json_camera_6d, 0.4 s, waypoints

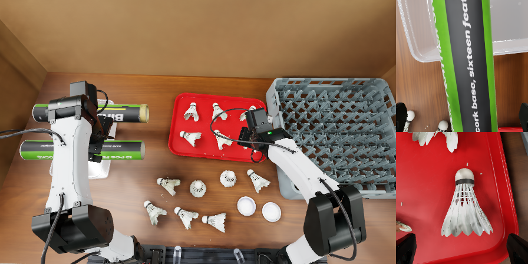R 213 30 859, 11 1 99, 96 27 -11, 75. L -312 39 712, -22 37 90, 12 -91 40, 93. Camera 891, 1 -41 -91
{"right": {"position": [0.213, 0.030, 0.859], "rotation": [0.272, -0.962, -0.021, 0.956, 0.272, -0.113], "gripper": 0.075}, "left": {"position": [-0.312, 0.039, 0.712], "rotation": [-0.968, -0.195, -0.155, 0.120, -0.910, 0.397], "gripper": 0.093}}

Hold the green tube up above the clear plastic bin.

{"right": {"position": [0.213, 0.029, 0.859], "rotation": [0.272, -0.962, -0.023, 0.955, 0.273, -0.114], "gripper": 0.074}, "left": {"position": [-0.353, 0.033, 0.721], "rotation": [-0.970, -0.116, -0.216, 0.015, -0.908, 0.419], "gripper": 0.093}}
